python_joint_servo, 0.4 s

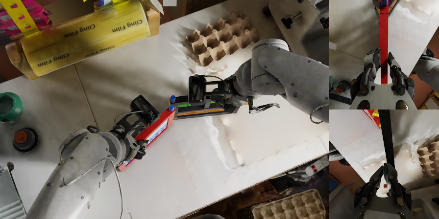R joints 70 -48 -66 -100 25 -36 52, 429 -251 156, 13 28 -95, 91 -42 0, 0. L joints 112 89 -117 -102 -49 -26 -14, 418 -22 152, 19 -47 -86, -93 -37 -1, 19. Camera 200 2 1063, 28 -12 -95, -39 -92 0
right.servo_j([1.229, -0.835, -1.149, -1.741, 0.441, -0.626, 0.899])
right.gripper.move(0.000)
left.servo_j([1.949, 1.554, -2.047, -1.788, -0.851, -0.447, -0.237])
left.gripper.move(0.019)

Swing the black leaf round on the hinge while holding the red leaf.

right.servo_j([1.228, -0.832, -1.153, -1.733, 0.435, -0.633, 0.902])
left.servo_j([1.938, 1.536, -2.044, -1.810, -0.806, -0.469, -0.213])
left.gripper.move(0.005)
